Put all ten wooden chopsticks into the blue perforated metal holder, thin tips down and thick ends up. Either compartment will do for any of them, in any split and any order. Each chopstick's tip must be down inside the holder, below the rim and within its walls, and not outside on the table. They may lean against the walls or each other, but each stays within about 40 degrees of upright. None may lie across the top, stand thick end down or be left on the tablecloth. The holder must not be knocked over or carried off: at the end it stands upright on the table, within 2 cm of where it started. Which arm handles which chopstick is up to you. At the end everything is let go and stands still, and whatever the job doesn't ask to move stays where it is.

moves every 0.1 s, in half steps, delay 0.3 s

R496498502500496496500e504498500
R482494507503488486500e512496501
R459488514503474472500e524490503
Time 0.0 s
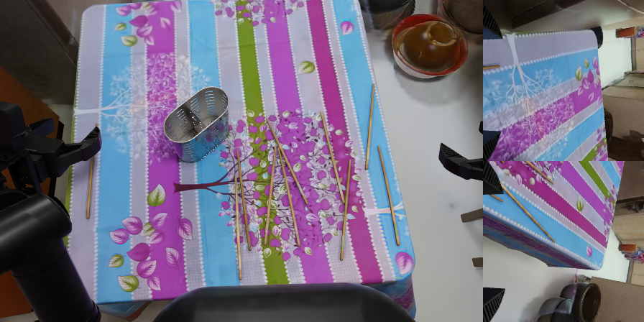C571 R605661321462557573589499546094e592650206 L416665327518560578598496480095e437657214

R433486515506460460500e536484506
R409488512506446450500e544478506
R390500499505436444500e552472506
R373512482505426438500e556468509
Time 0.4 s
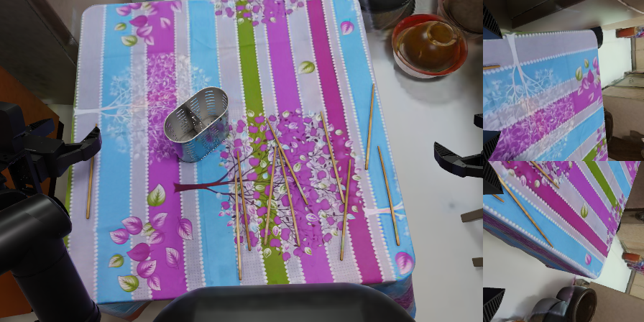C571 R600659323462561569581486557094e596648206 L416665327518560578598496480095e437657214

R364528458505418434500e558462509
R363546430503412432500e558458511
R372562402499408434500e557454513
R391572379495406436500e555452515
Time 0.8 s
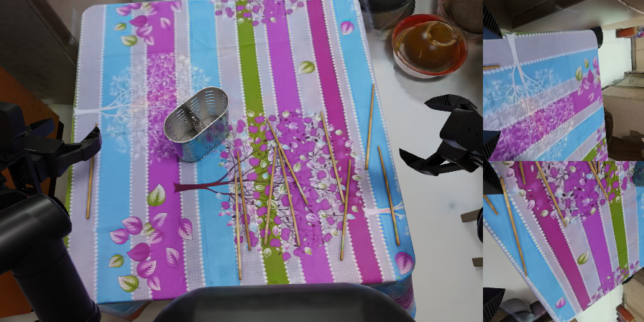C571 R579659322462575554535457583094e606642208 L416665327518560578598496480095e437657214

R418576364495406438500e551450516
R445574355495410444500e547450514
R471568354492416450500e541452514
R490558361492424456500e535454514
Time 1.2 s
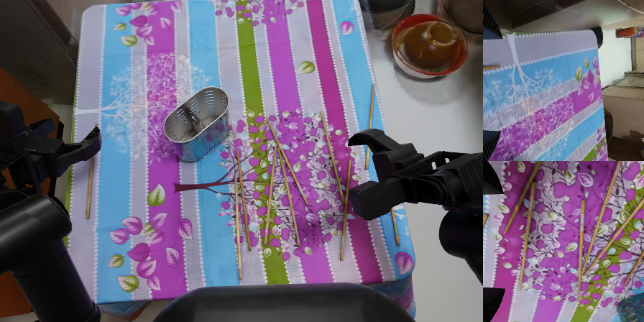C571 R556672302475591533456459580094e617633211 L416665327518560578598496480095e437657214

R506546378494434462500e529460513
R513532398493446470500e524466511
R513520425495462478500e516474509
R510512456497478488500e510484504
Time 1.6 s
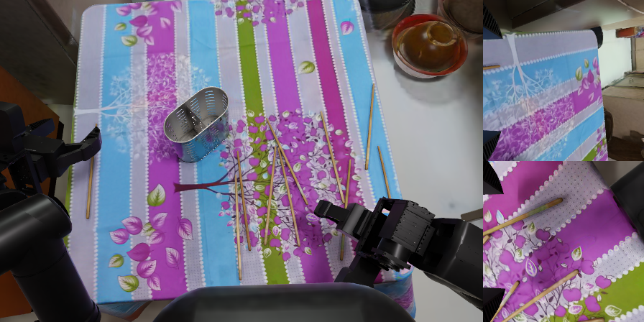C571 R552684275494598520410486541094e625624214 L416665327518560578598496480095e437657214

R503506478498490496500e504492502
R500500494
hold
hold
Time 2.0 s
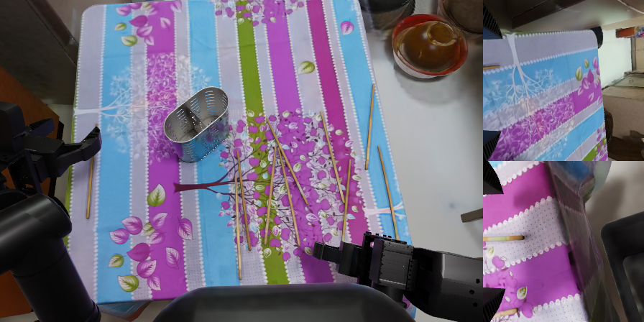C571 R554688263503598517402500519094e628620215 L416665327518560578598496480095e437657214

hold
R502500502500500500460
R506502506500500500460
R504502508500500500460
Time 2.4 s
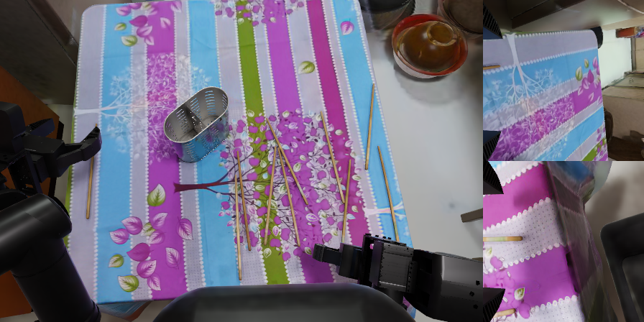C571 R554688262503598517402500518094e628619215 L416665327518560578598496480095e437657214

R506504508500500500460
R506504508500500500464
R506504506500500498474
R506506506500498500486e505490514
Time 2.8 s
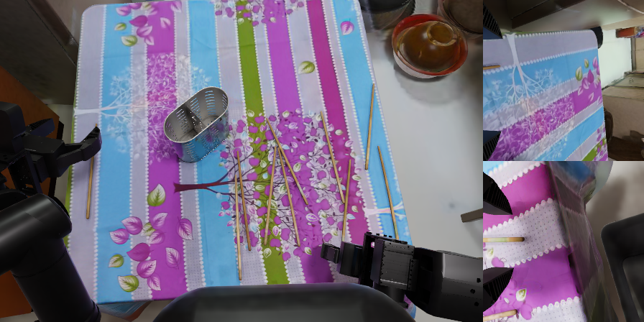C571 R554688263503598517402500518054e629619216 L416665327518560578598496480095e437657214

R504506508500498500495e507488514
R508506508
R504508504
R502510500
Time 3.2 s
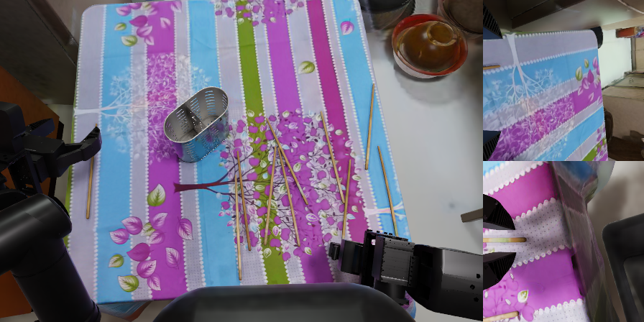C571 R555689264502598517401499517025e629618217 L416665327518560578598496480095e437657214

R502510500
R500510500
R500512500
R498510500
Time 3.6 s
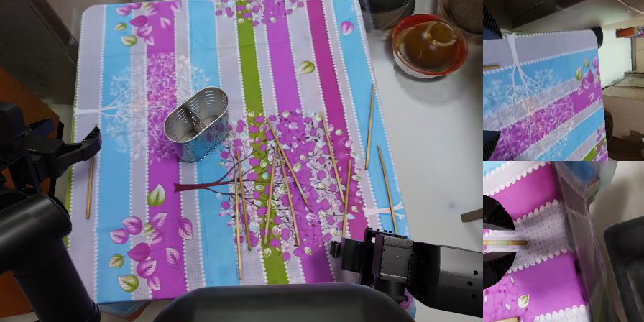C571 R556690265503598517401500517024e630617218 L416665327518560578598496480095e437657214

R500510500
R500510500
R500500500
hold
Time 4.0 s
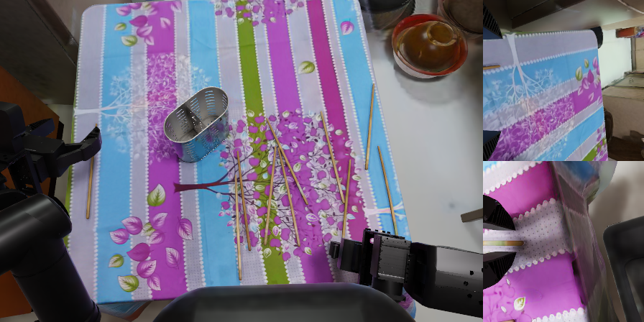C571 R556692265503598517401500517024e629618218 L416665327518560578598496480095e437657214

R500500500
hold
R500500500500500500475
R500500500500500500475
R500500500500500500483
hold
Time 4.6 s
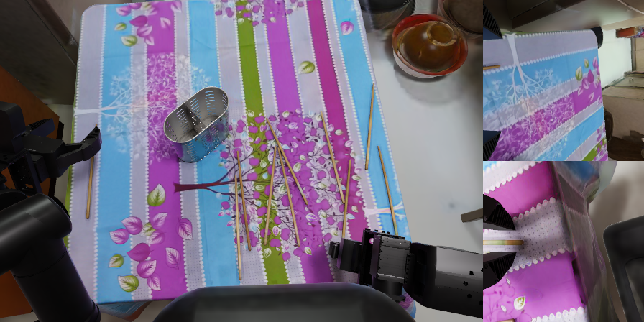C571 R556692265503598517401500517021e629618218 L416665327518560578598496480095e437657214

hold
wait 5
R494478502496504504496
R490454506492508508496
R471430525489514514496
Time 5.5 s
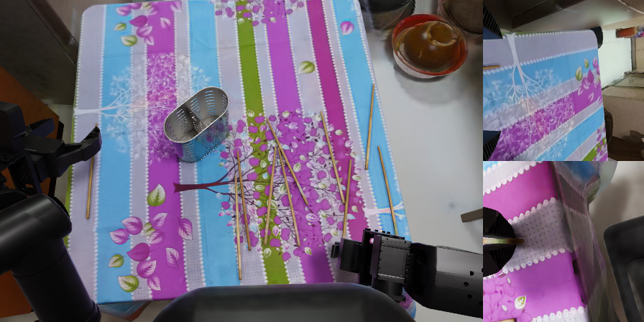C571 R555692265503598518401500517005e629618218 L416665327518560578598496480095e437657214

R456420534485520519496
R444418543485524523496e484524553
R442420547485524523496e481522563
R438424545483522521496
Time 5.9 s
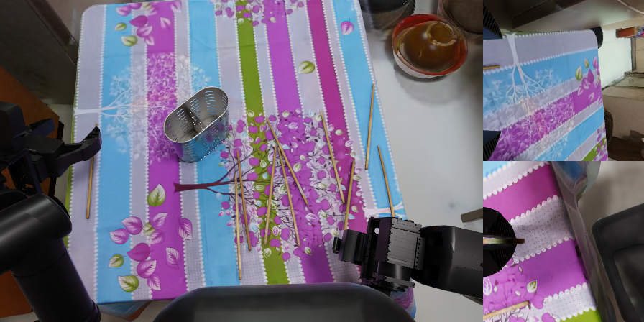C571 R552683265498600507403496525005e629619222 L416665327518560578598496480095e437657214

R434426547483524521495
R428424549481524523496e456532576
R428424551481522523495e466508589
R431426555483522521495
